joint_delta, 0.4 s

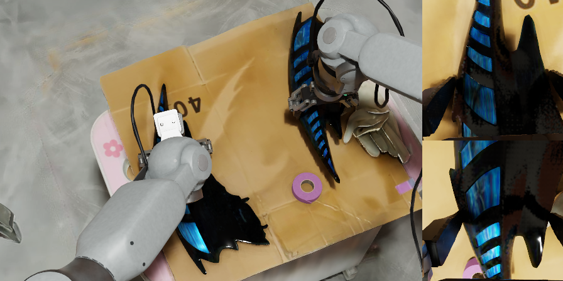R joints 26 51 -94 58 155 -42 39, 600 -355 81, 6 -4 -100, -31 -95 2, 86. L joints -3 -89 67 -47 -112 24 -38, 665 -73 20, 45 -11 -88, -19 -98 3, 91. Camera 104 86 1271, 40 -17 -90, -39 -92 0

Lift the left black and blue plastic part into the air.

R500500500500500500500490 L474525482442476513458489
